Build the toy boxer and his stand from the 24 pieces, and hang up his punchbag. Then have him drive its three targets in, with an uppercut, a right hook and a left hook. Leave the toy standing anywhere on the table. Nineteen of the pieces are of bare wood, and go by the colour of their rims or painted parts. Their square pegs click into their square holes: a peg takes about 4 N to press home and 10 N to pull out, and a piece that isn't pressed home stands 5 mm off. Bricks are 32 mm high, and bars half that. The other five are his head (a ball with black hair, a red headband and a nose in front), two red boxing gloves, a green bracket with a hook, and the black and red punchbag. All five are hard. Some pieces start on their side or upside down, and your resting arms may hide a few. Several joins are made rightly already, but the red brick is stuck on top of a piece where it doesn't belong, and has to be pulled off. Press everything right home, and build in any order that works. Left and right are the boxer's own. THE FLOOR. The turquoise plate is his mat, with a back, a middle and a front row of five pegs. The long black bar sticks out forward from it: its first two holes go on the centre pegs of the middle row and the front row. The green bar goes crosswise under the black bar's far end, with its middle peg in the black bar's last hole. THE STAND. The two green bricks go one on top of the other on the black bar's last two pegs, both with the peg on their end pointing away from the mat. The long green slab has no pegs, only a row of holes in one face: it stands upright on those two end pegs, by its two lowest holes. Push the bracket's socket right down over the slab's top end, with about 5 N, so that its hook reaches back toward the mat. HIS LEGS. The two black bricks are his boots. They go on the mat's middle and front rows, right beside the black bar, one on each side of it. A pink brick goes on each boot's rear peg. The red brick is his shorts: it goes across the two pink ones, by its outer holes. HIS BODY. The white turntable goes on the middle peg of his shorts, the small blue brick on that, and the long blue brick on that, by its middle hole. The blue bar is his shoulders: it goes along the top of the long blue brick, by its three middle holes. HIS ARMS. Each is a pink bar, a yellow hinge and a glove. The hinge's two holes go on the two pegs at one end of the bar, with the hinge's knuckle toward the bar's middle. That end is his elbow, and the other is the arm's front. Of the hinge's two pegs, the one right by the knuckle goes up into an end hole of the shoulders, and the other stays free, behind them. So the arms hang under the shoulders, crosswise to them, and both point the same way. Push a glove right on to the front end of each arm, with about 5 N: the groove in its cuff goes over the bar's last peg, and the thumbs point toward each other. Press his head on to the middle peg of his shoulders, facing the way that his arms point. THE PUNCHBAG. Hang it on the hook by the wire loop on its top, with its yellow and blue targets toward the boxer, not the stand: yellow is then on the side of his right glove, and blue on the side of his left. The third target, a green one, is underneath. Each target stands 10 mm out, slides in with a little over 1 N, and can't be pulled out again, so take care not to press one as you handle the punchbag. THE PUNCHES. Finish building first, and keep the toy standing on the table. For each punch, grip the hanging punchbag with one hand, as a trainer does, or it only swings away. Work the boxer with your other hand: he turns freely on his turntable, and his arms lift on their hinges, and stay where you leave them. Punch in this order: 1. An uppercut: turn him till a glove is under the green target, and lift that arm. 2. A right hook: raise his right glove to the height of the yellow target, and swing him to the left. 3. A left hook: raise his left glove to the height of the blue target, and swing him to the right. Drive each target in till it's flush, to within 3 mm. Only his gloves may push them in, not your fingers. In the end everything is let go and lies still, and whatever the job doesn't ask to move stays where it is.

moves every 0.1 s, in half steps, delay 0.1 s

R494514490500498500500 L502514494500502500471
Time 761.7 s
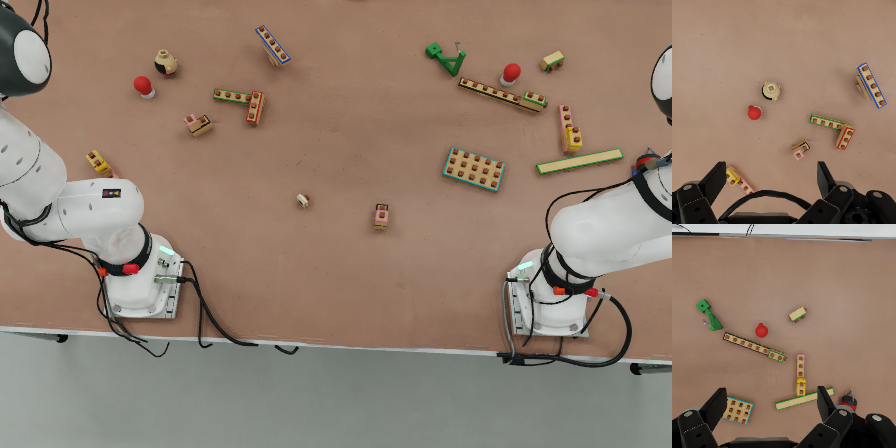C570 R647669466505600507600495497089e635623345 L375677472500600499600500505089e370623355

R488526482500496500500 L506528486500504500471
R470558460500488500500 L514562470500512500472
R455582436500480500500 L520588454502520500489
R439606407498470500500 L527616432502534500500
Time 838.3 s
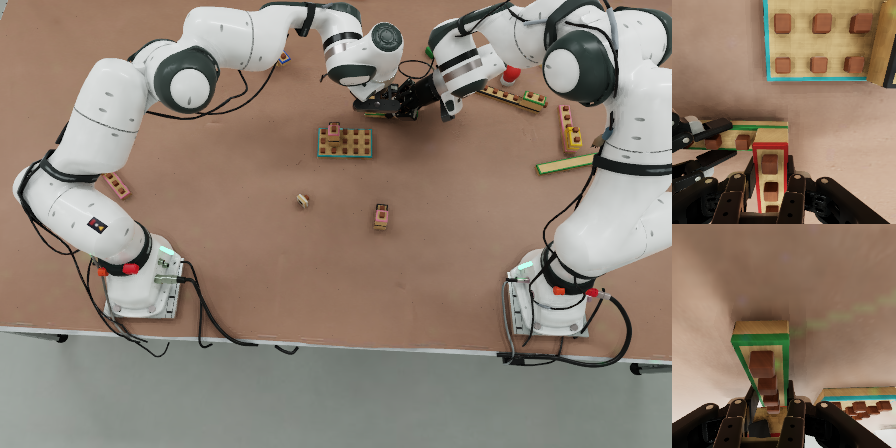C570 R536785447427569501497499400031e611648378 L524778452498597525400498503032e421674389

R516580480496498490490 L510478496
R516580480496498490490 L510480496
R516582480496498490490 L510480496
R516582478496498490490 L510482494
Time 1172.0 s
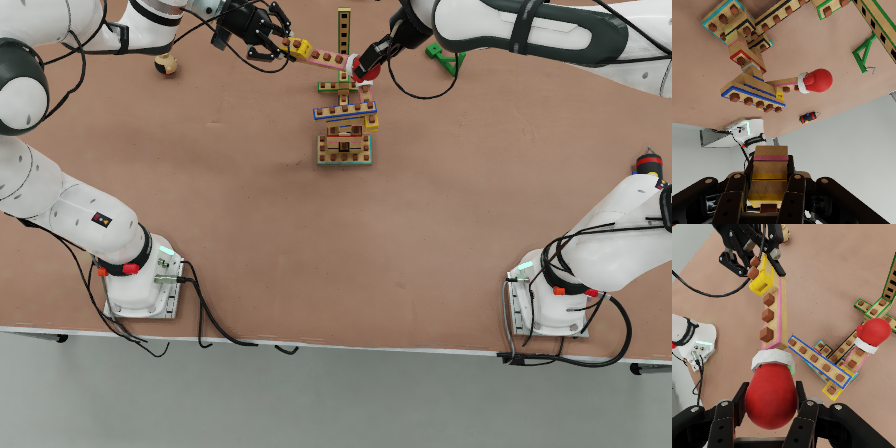C570 R514690404445584500561540568050e634618321 L477702428584548475542471586032e376621345

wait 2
R496500502
R494500504
R492502504
R490502506
R490502508
R488504508
R488504510
R486504510
R486504510
R484504510
R484504512
R484506512
R484506512
R484506512
R484506512
R482506514
R482506512
R484506512
R486504510
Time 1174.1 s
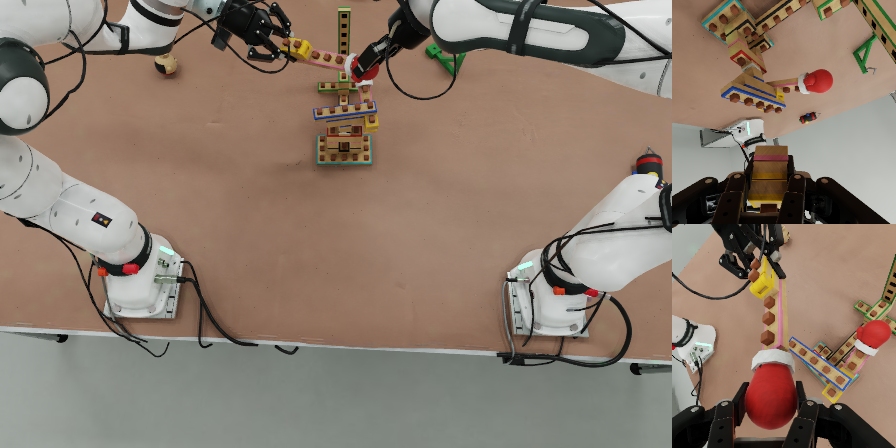C570 R513690405445584501561540568050e633618321 L477703428584548475542471586032e376621345

R488500506
R492498502
R496496500
R498496498
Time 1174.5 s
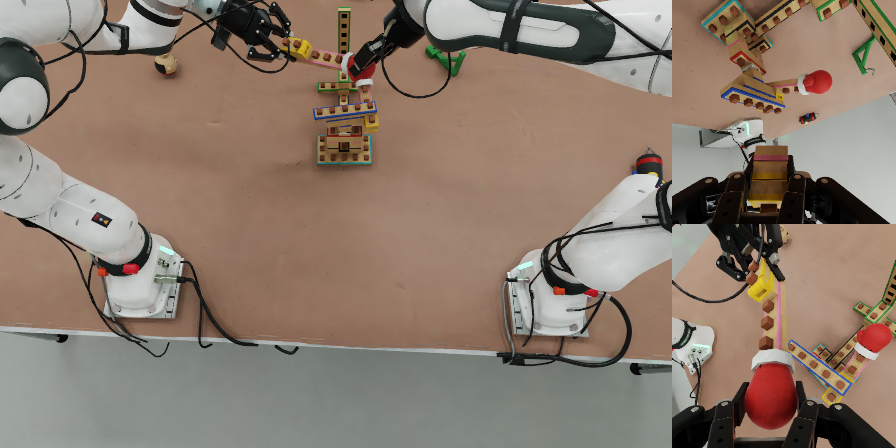C570 R511691406445584501561539568050e631619323 L477703428584548475542471586032e376621345

R496496498
R496498498
R496498500
R494498500
R492500500
R492500502
R490500502
R488502504
R486502504
R486502504
R486502504
R488504504 L502498498
R488504504 L504498498
R488504502 L504498496
R488504502 L504498496
R488504502 L504498496
R488504502 L504498496
R500500498 L504498496
R512496494 L504498496
R516494490496502502490 L504498496
R520492488492502506490 L504498496
R520492486484504510490 L504498496
R520492486478506516490 L504498498
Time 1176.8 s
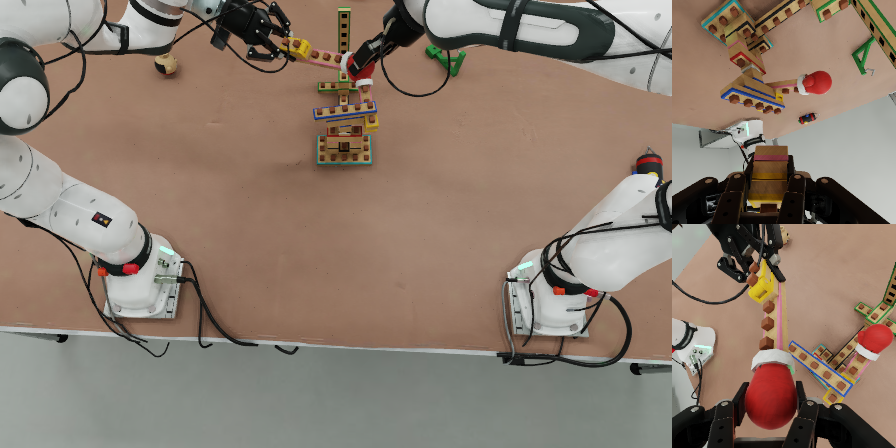C570 R511691406445583500562541567050e631619323 L477703429584548475542471586032e376621345

R520492488476508518490
R520494490476508520490
R520498490478506518490 L498498502
R520500488482504516490 L498498504
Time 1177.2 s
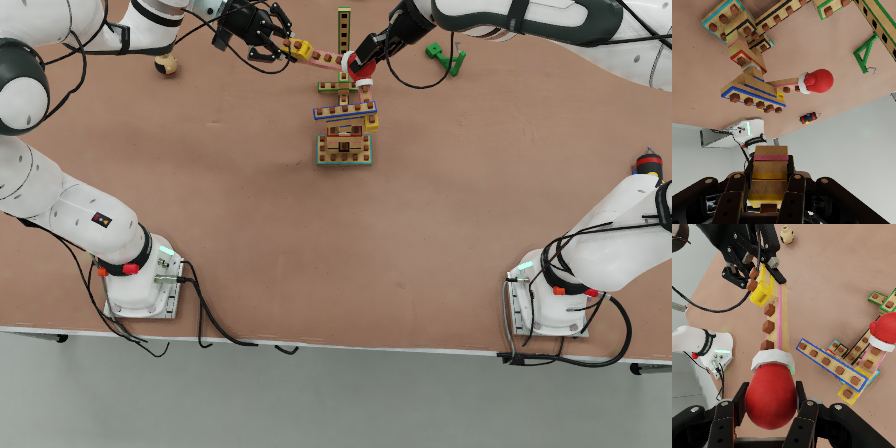C570 R511689406438578493561554558050e632619324 L478703428584548475542471586032e376621345

R520500488486502512490 L496498504
R518502486490500508490 L496498506
R516504484494500506490 L496498506
R516506484 L496498506
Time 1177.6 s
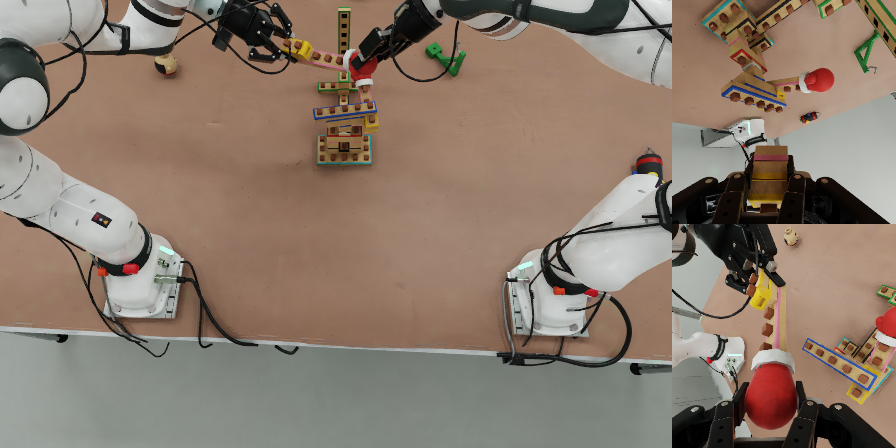C570 R512689407433574490559561553050e632619324 L478703428584548474543471586032e376621345

R516506484 L496500506
R516506484 L496500504
R516504486 L496500504
R514498486 L496500504
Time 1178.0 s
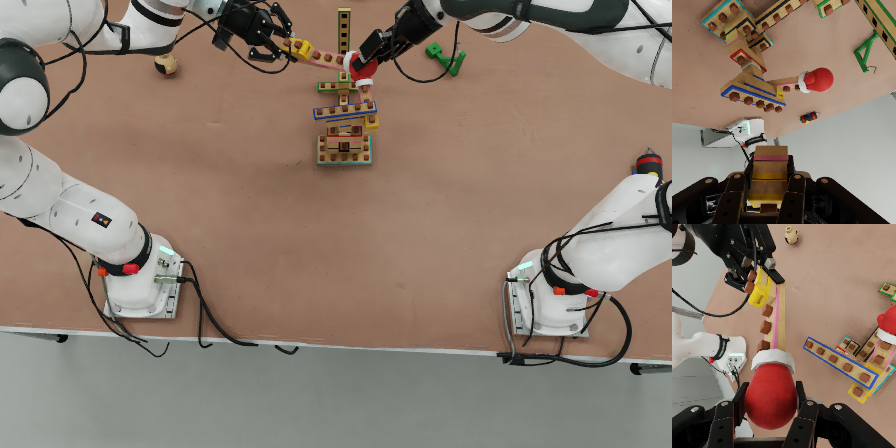C570 R512690406433573489559562552050e632619324 L478702428584548474542471586032e376621345

R510494488 L496500504
R506492490
R502494494
hold
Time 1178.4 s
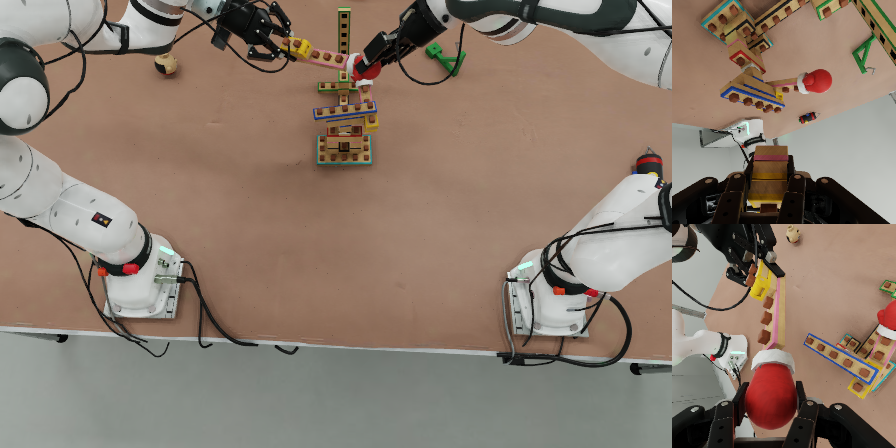C570 R514689405432572488558562553050e634618323 L477702428584548475542471586032e376621345

hold
R498504504
R498504504
R498502506
R496502504
R496502504
R496502504
R496502504
R496502504
R496502504
R496502504
R496502504
R496500504
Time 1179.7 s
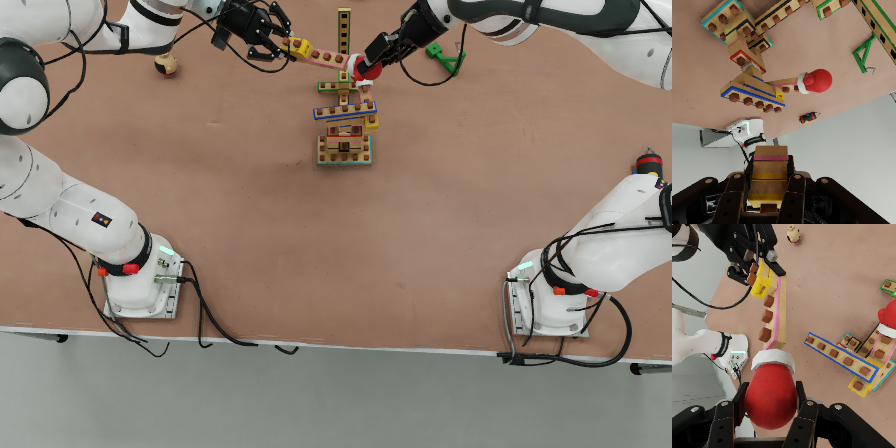C570 R514689404432572488558563553050e635618322 L477702428584548475542471586032e376621345

R496500504
R498498504
hold
hold
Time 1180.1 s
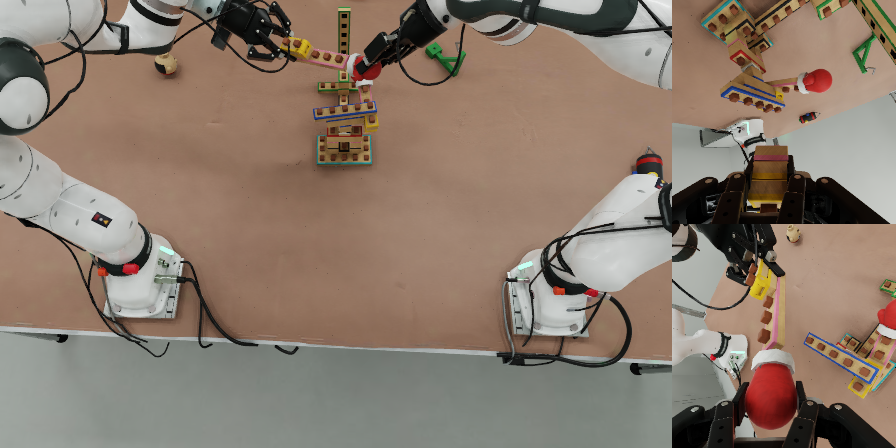C570 R514689405432573488558562553050e634618323 L477702428584548475542471586032e376621345

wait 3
R496500498
R492500496500502500490
R490502496
R488502498
R488502500
R488502504
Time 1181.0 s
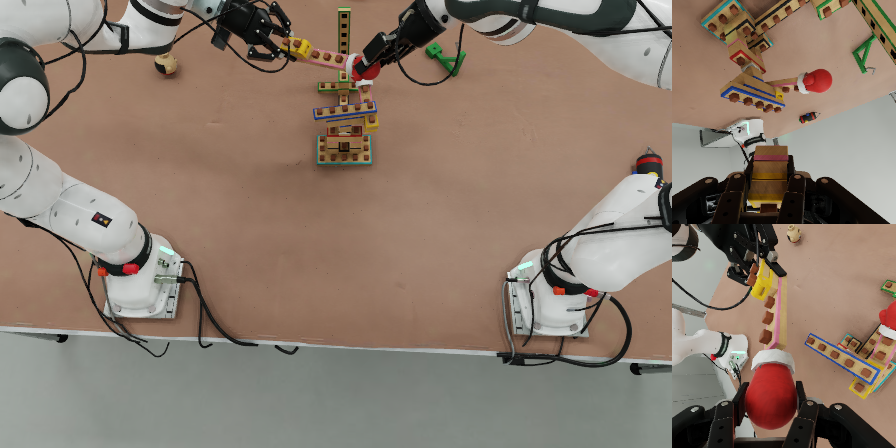C570 R513689404432573488558562553050e634618323 L477702428584548475542471586032e376621345

R488502504
R488502504
R490502502
R490502502
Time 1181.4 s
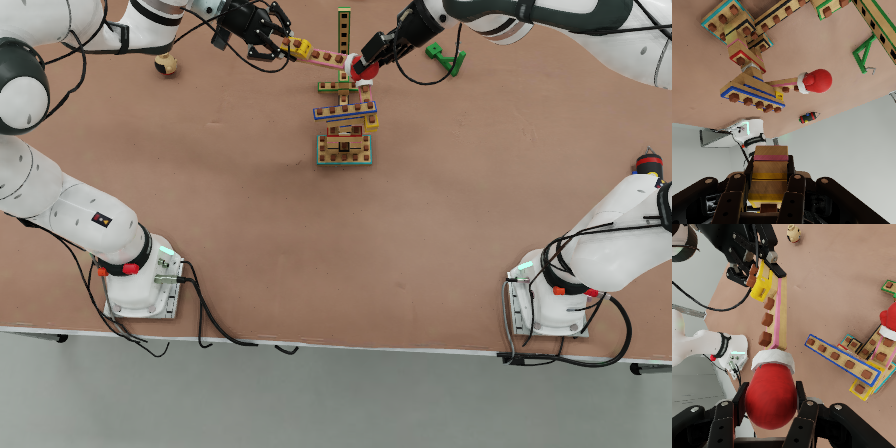C570 R513690405432573488558562553050e633619323 L477702428584548475542471586032e376621345

R490500500
R490500500
R490500502
R492500502
R492500502
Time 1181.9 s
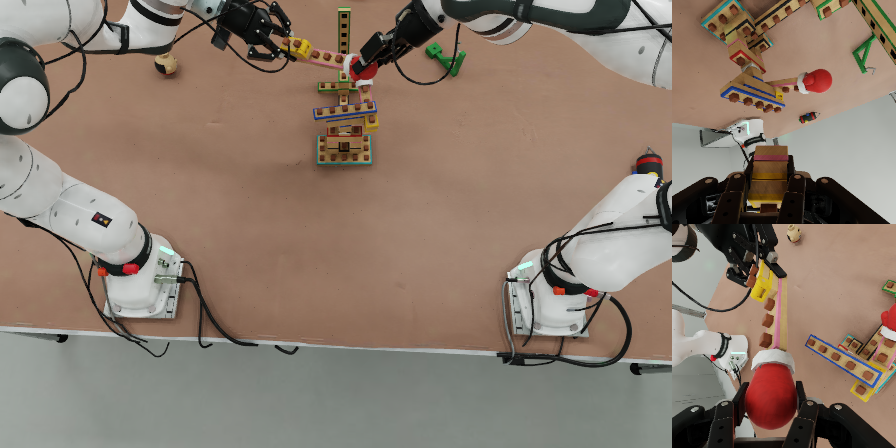C570 R512690405432573488558563553050e633619324 L477702428584548475542471586032e376621345

R494500502
R496500502
R498500502
R498500502
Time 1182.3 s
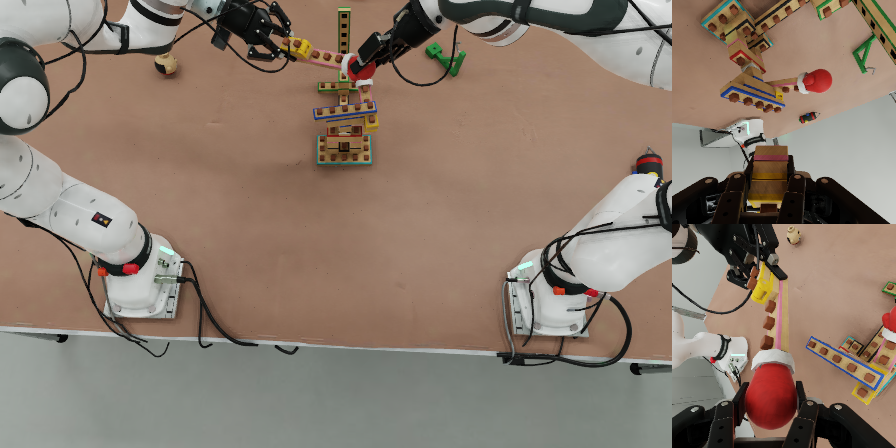C570 R511690405432572489558562552050e632619324 L477702428584548475542471586032e376621345

R498502502
hold
hold
R498502502
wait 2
R498500502
hold
R496500502
hold
R496502502
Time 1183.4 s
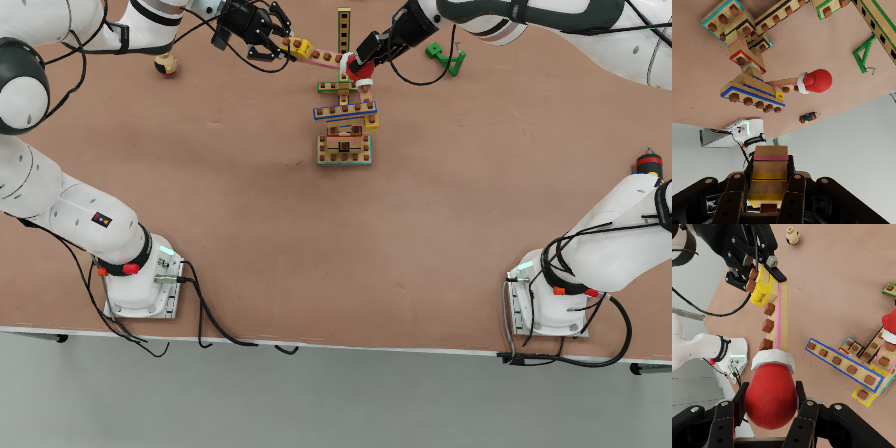C570 R510690406432572489558562552050e632619324 L477702428584548475542471586032e376621345

R496502502
R496502502
R494504502
R494504502
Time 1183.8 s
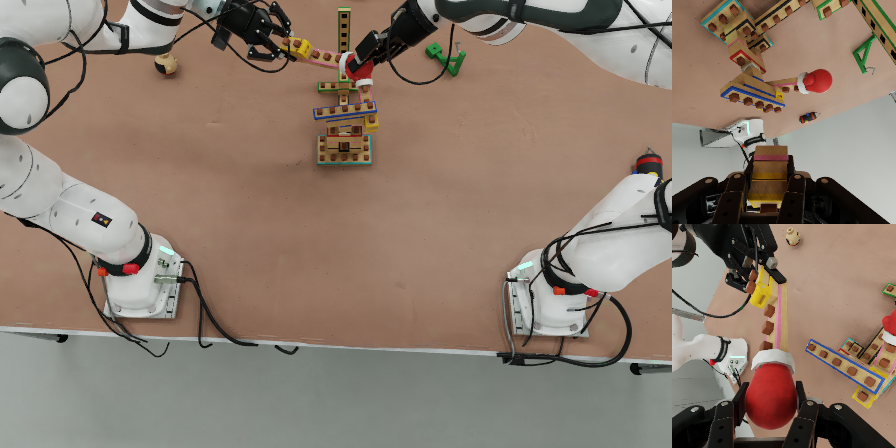C570 R510690406432572489558562552050e631619325 L477702428584548475542471586032e376621345

R492504502
R492504502
R494504502
R496504500
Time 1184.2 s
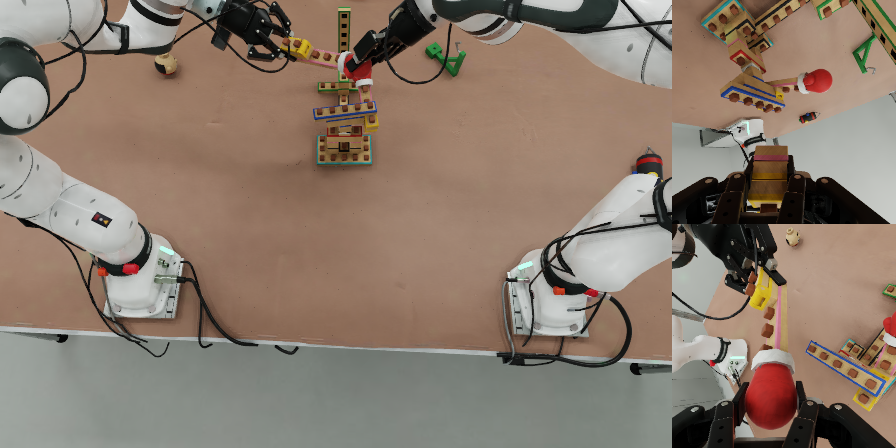C570 R509691407432572489558563552050e630619326 L477702428584548475542471586032e376621345

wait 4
R496502500
R492504504
R488506506
R484506510
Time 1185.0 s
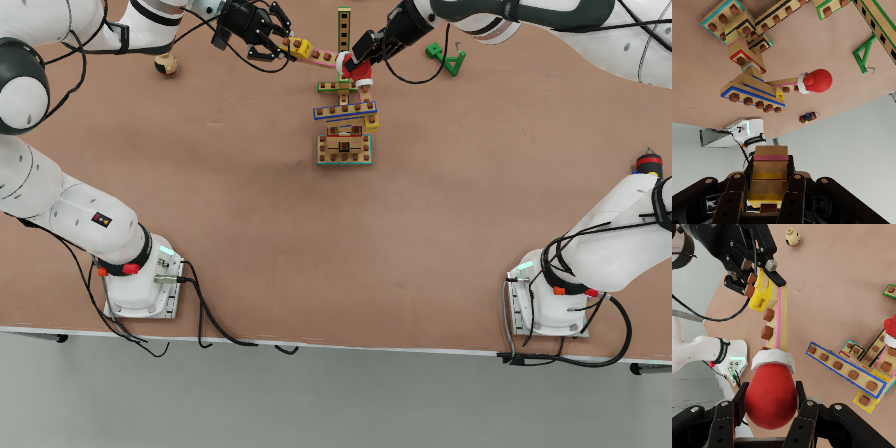C570 R508691407432572489558563552050e630619326 L477702428584548475542471586032e376621345

R484508510
R484506510
R486506510
R486504510
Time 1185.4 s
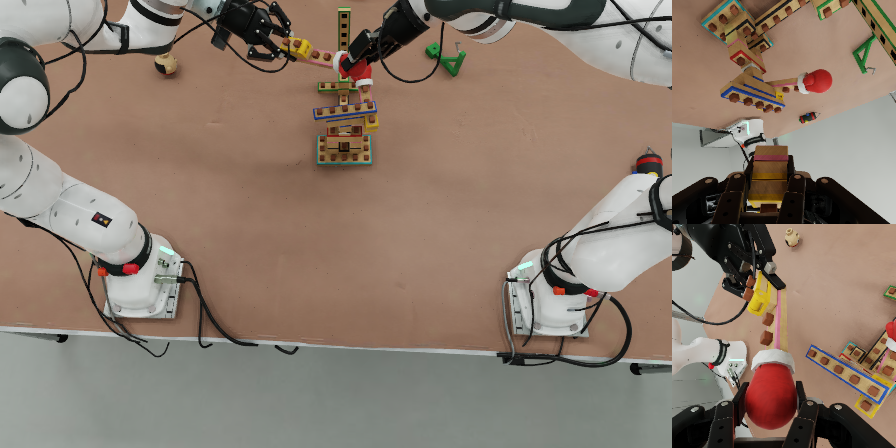C570 R506692409432573489559562551050e628619327 L477703428584548475542472586032e376621345

R484504510
R484504508 L502500496
R480508510 L510496492
R476510514502500502490 L518494486500504498490
